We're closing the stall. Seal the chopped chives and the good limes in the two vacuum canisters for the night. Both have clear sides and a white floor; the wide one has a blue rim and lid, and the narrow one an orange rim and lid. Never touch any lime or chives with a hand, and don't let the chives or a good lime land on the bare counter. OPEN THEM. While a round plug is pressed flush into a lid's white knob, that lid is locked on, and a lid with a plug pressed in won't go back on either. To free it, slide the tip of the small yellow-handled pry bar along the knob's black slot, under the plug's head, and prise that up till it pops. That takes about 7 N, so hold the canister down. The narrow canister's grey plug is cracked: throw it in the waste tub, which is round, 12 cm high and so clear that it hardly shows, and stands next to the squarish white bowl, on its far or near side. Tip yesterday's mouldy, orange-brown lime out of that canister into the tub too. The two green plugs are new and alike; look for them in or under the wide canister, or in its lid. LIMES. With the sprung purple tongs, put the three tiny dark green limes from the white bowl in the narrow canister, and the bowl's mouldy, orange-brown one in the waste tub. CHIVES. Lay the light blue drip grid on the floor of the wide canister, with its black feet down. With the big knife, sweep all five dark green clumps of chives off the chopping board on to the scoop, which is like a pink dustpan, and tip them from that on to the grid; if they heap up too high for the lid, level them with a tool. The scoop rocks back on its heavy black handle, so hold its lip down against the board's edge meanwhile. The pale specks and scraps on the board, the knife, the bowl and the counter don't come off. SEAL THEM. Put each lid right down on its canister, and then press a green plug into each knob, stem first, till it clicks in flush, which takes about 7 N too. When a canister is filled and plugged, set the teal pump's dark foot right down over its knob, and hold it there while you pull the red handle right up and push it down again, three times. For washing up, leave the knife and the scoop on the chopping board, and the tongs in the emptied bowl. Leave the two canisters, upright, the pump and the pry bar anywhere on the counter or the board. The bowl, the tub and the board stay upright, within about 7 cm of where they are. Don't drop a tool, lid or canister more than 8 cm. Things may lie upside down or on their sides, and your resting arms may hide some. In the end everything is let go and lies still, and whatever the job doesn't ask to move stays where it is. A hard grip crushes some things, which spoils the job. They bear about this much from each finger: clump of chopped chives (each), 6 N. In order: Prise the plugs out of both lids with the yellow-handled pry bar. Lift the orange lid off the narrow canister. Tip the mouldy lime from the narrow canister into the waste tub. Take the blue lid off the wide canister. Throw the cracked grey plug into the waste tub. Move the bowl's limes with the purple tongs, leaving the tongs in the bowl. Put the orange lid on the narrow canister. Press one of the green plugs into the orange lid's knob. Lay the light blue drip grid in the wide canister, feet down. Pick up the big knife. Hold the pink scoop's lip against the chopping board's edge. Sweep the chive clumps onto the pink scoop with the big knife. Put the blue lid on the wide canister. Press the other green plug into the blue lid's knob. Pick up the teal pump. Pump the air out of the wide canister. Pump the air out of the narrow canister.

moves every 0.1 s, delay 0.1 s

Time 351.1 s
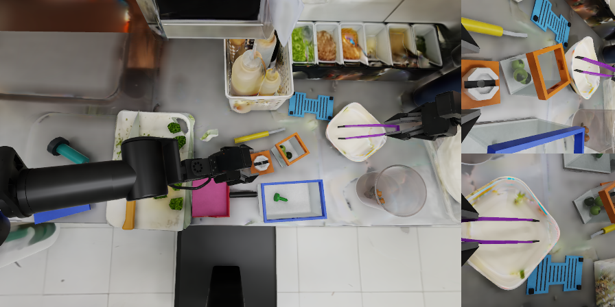C582 R616655285449586501504501600025e620574213 L522663264576564515519500402062e407587235

R499503500
R500503501
R499504501
R499504501
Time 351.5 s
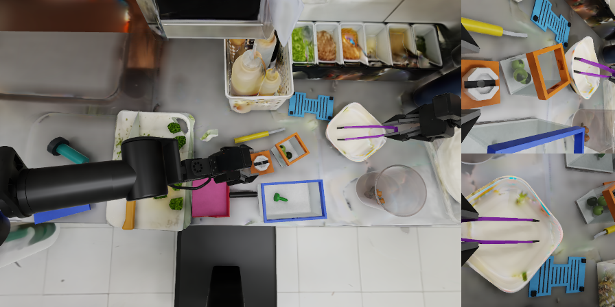C582 R616656285449586501504501600025e619575214 L522663264576564515519500402062e407587235

R499503501
R499503501
R499504501
R499504501
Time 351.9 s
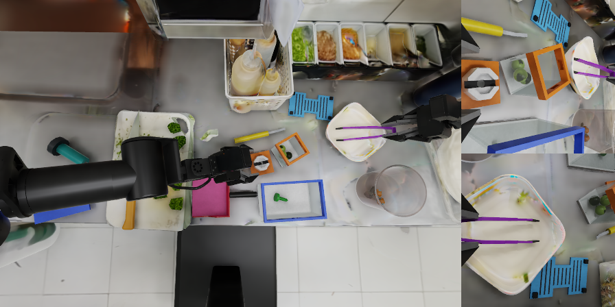C582 R616658285449586501504501600025e619576215 L522663264576564515519500402062e407587235

R499504501
R499503501
R499503501
R500501501500500500515
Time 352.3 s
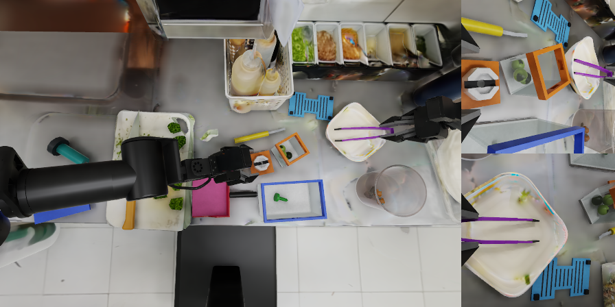C582 R616660285449586501504502600025e618577215 L522663264576564515519500402062e407587235

R499500501500500500515
R499499501500500500510
hold
R500498501
